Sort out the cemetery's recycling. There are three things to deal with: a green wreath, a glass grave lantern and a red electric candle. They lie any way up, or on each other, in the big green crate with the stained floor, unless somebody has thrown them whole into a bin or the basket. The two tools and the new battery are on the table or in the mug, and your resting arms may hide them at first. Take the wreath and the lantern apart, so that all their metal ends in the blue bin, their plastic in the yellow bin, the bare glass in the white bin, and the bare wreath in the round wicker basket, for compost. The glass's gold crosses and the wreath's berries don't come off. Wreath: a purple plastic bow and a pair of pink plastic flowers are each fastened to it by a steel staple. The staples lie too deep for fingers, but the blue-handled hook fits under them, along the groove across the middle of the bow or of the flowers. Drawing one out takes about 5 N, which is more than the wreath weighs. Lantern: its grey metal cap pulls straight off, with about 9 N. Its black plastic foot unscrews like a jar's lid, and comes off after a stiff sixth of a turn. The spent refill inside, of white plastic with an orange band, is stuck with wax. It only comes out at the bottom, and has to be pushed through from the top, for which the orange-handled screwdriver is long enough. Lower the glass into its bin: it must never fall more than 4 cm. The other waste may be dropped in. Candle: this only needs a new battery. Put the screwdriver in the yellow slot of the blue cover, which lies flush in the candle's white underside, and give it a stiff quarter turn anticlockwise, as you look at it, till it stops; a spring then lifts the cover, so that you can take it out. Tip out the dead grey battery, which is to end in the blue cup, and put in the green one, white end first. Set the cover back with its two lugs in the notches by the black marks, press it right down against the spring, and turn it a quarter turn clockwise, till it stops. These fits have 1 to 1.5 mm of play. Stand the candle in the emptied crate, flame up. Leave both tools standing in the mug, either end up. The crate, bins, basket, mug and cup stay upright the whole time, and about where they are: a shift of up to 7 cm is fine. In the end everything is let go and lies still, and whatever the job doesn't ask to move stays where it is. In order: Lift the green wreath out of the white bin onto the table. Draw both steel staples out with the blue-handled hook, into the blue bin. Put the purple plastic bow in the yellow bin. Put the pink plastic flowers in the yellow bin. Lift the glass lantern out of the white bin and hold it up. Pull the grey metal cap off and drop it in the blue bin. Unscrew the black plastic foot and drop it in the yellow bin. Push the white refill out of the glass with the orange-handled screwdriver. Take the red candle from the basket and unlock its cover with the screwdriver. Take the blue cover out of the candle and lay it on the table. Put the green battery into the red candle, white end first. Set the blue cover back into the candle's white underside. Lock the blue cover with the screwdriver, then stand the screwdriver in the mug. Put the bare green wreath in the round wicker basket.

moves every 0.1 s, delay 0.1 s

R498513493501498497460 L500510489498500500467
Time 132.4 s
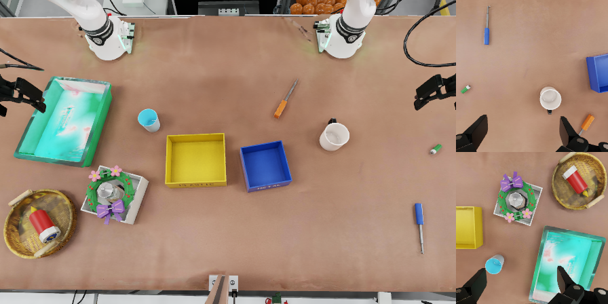C571 R379646324503600497400502491089e364595442 L619648325500600497400500504088e624593445

R496526486503497493460 L500520477496500500467
R494536481503495490460 L501528469494500500467
R493543475503495487472 L502534464494500500483
R492544474503495486489 L503536463493500500500
R493541475502495487495 L504533465493500501500
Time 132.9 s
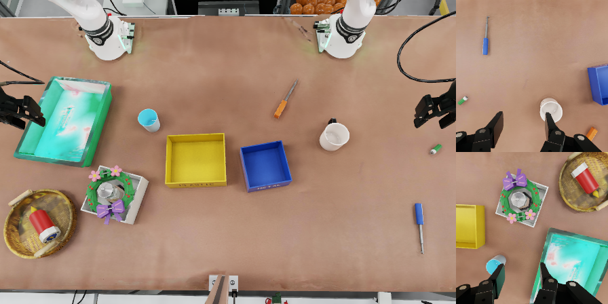C571 R378656319510599501401510488047e363597437 L619655316500600491400500504055e624594442

R494540475501496486500 L506533466493501501500
R496538475501496486500 L507532468493501501500
R496536476500496486500 L508531469493501501500
R495536474500497486500 L510533470492502501500
R495536472499497486500 L512534471492502501500
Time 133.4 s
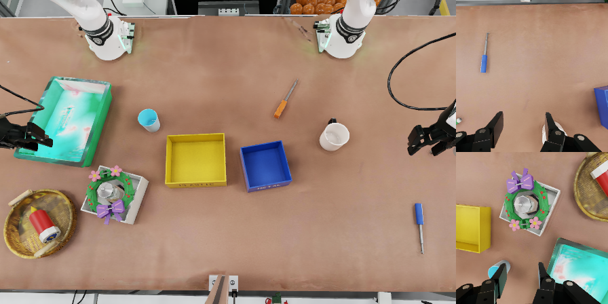C571 R375673312525597506405525484044e361601427 L621669304500599483400501503055e624596435

R495535472499498486500 L513534473492503501500
R495535470498498486500 L514534474492503501500
R495536469498499486500 L515535474492503502500
R495535470497499486500 L514534475492502502500
R495535469497500486500 L517535477492502502500
